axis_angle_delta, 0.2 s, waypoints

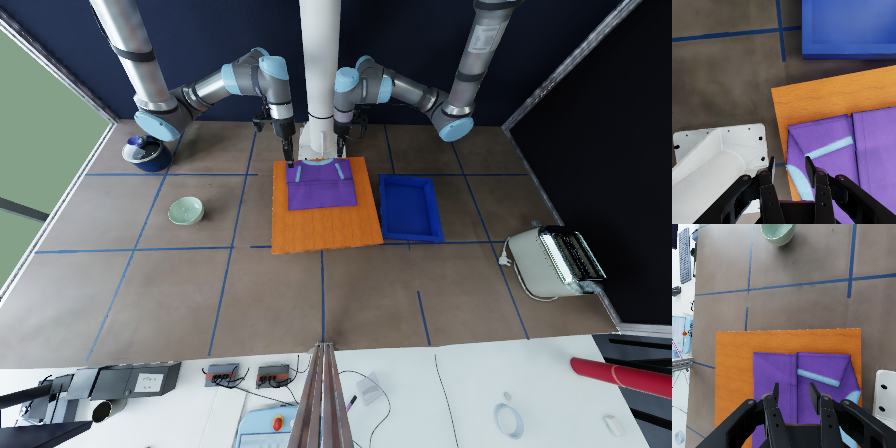R 307 -127 212, 32 2 -95, -94 -7 -32, 49. L 183 87 149, 1 0 -100, 99 -12 1, 50. Camera 861 -1 815, -41 7 -91, 5 100 5

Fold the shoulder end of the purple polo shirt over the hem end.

right position: 0.0 0.0 0.0; gripper: 5.0
left position: -0.3 0.0 -0.1; rotation: 0.15 0.80 -0.58 1.1; gripper: 5.0
